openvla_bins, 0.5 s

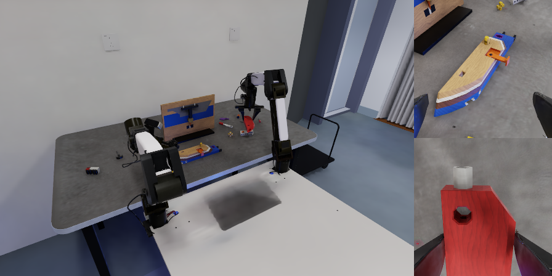R 244 -112 1364, -1 86 51, 100 0 2, 54. L -159 27 951, 44 4 90, 87 25 -43, 88. Camera 666, 0 -87 -49

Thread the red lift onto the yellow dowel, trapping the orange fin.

96 128 102 128 148 139 37 128 128 128 128 128 128 254
